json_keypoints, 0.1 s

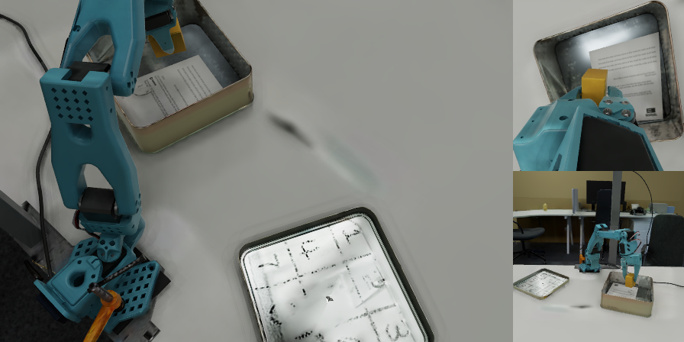R 224 149 90, 23 11 -97, -51 -83 -22, 24. Camera -10 -207 534, 34 30 -89, 66 -75 0
{"arm": {"points": [197.1, 135.6, 206.4, 235.3, 167.5, 95.1, 213.2, 131.1, 85.6]}}

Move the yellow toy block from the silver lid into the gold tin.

{"arm": {"points": [200.0, 137.1, 171.4, 230.2, 159.9, 56.6, 215.6, 135.9, 51.6]}}
